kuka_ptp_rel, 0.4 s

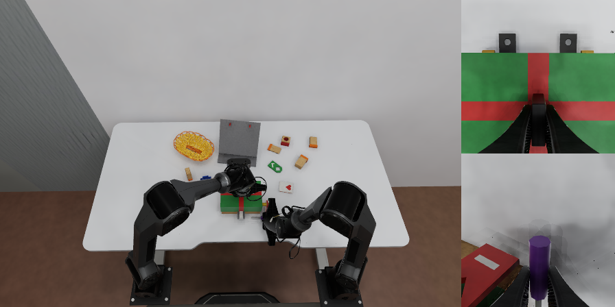R joints 59 104 -25 52 -23 91, 207 -84 23, 47 21 -85, -88 1 -48, 12. L joints -53 110 -74 17 48 -65, 282 6 95, 26 0 -96, 1 -100 0, 10. Camera -156 42 1027, 54 0 -84, 1 -100 0

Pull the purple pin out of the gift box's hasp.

R: PTP_REL {A1 -18.01, A2 -28.22, A3 5.17, A4 -15.60, A5 29.61, A6 -11.38}
R: GRIP(0.0)
L: GRIP(0.0)
